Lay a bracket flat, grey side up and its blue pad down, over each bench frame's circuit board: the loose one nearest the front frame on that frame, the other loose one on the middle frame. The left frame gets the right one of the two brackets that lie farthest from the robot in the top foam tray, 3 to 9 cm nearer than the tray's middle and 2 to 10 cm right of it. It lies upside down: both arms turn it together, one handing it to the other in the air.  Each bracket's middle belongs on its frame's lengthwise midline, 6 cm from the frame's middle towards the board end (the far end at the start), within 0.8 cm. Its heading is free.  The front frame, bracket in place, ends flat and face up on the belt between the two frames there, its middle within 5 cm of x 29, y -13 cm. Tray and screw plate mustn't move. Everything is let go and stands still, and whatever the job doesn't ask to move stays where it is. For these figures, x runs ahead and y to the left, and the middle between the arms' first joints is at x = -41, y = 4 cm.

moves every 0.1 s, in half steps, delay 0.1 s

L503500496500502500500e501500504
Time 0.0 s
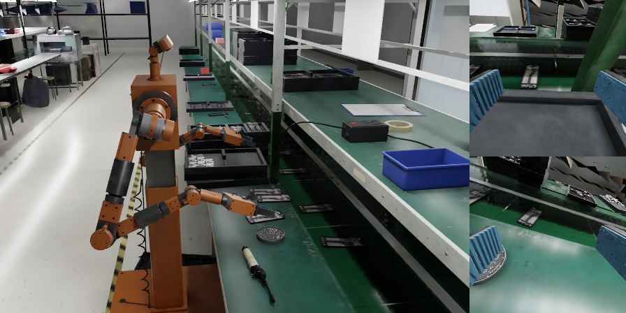C520 R532681589593533515525472407088e396680545 L524677783594532513514498401088e387693769

L504498488502508500500e504498517
L507496477506516501500e507496537
L511494465508522503500e512494556
L511492453512530504500e517490573
L508492445516536502500e519482588
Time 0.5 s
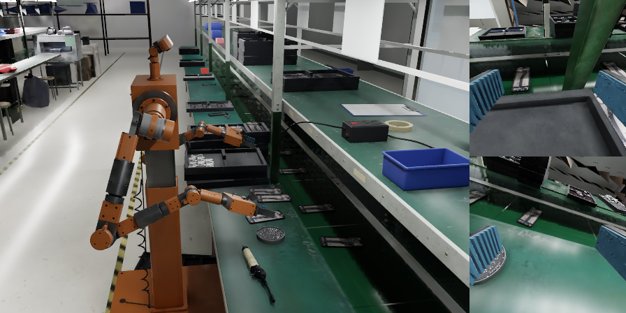C520 R532681589593533515525472407088e396680545 L527676777594533500499503400088e389691778

L501498439518542505500e522474600
L492504434519546509500e528466609
L479510434521548509500e532454614
L465516438523550509500e531442618
L451524446526552514500e533430616
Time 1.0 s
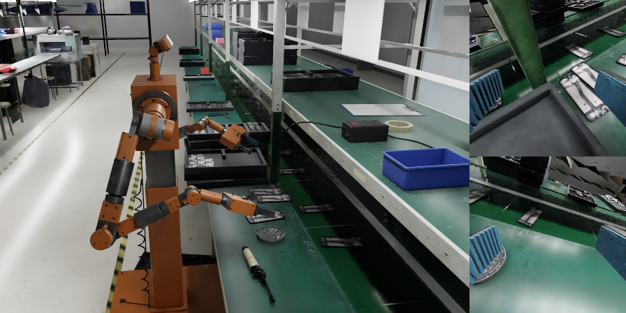C520 R532681589593533515525472407088e396680545 L524678758584543467456518412088e396681806

L438530456526552516500e536420612
L425532471526550518500e533410608
L413536487525550520500e532400600
L407532500523546520500e527394591
L405528512523542522500e527392579
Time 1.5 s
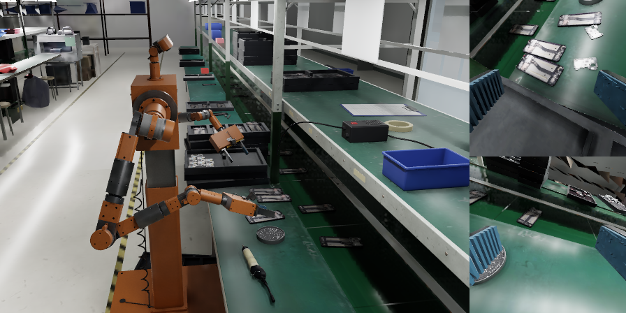C520 R532681589593533515525472407088e396680545 L504687749552565445417524450088e404658835

L402524522521538523500e525392566
L407516531517532521500e518394555
L412510534515528520500e514400544
L420504535513524520500e515410535
L433500532512520518500e511422524
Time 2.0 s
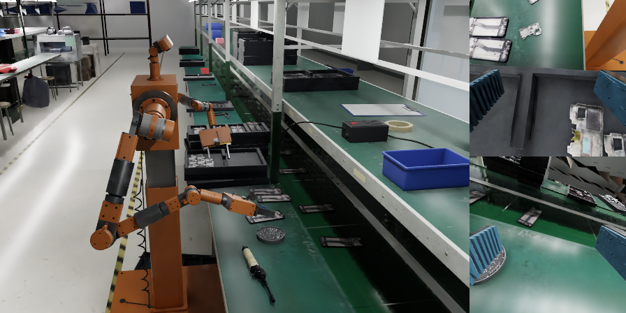C520 R532681589593533515525472407088e396680545 L478692755518582445402510483088e409631851

L446498526508514515500e508440517
L461494518504508511500e502456510
L478496511503504505500e501474506
L493498503e502492502
hold
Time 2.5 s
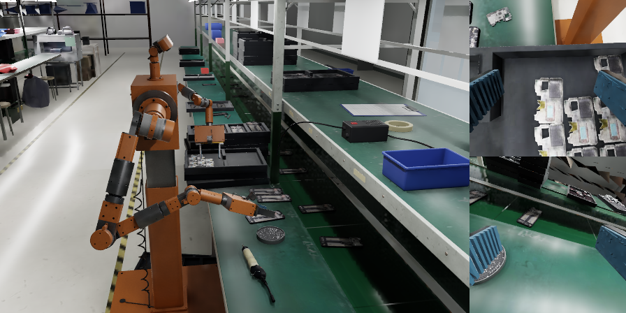C520 R532681589593533515525472407088e396680545 L467691760504586449400501493088e411618855

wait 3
L500522498e499524496
L503564494500502500500e496560485
L497570492e494564483
L497532493e495532491
L498506498
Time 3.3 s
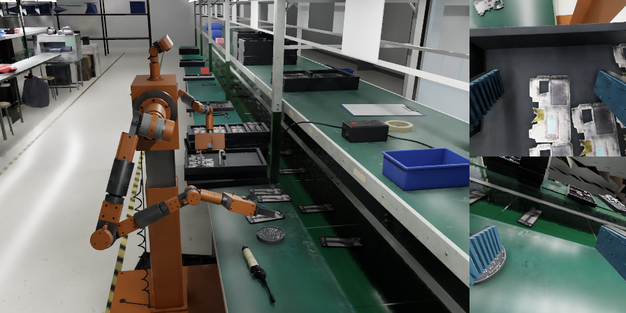C520 R532681589593533515525472407088e396680545 L467702759503586449400500494088e410626853

hold
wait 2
L500506498
L500512498
L500508500500500500460
L500502500500500500460
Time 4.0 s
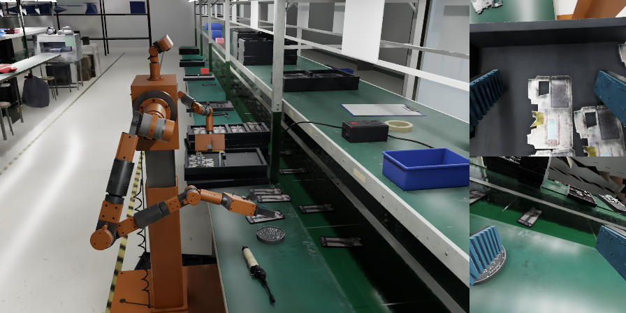C520 R532681589593533515525472407088e396680545 L467703759504586449400501494083e410628852

L500500500500500500460
L500500500500500500460
L500500500500500500460
L500500500500500500460
L500500500500500500460
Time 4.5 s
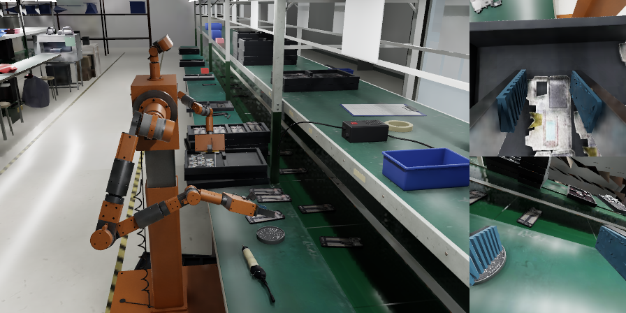C520 R532681589593533515525472407088e396680545 L467703759504586449400501494040e409628852

L500500500500500500460
L500500500500500500460
L500488500
L500476500
L500472500
L500472500
